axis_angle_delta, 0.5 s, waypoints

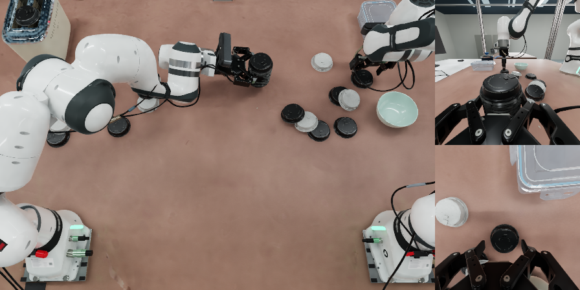R 575 -522 32, 0 0 -100, 2 -100 0, 88. L 552 -128 102, 1 -97 -22, -100 -2 0, 84. Camera -97 15 1034, 36 1 -93, 0 -100 -1

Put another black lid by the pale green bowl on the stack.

right position: -0.2 -0.1 -2.0; rotation: -0.19 0.92 -0.35 0.3; gripper: 8.9
left position: 0.0 0.0 0.0; gripper: 7.3
